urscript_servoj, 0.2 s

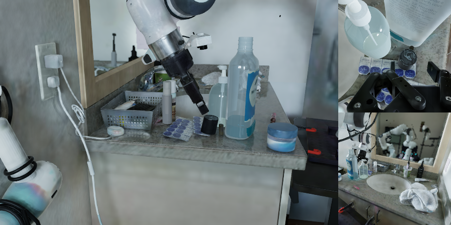R joints 11 33 25 -92 -6 94 15, 448 309 75, -47 -19 -86, -37 93 0, 64. Camera 248 1118 315, 33 -90 -29, -94 -35 0
servoj([0.1973, 0.5827, 0.4419, -1.6137, -0.1100, 1.6357, 0.2704])
rq_move(69)

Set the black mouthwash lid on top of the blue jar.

servoj([0.1849, 0.5687, 0.4401, -1.7312, -0.1107, 1.7384, 0.2729])
rq_move(67)
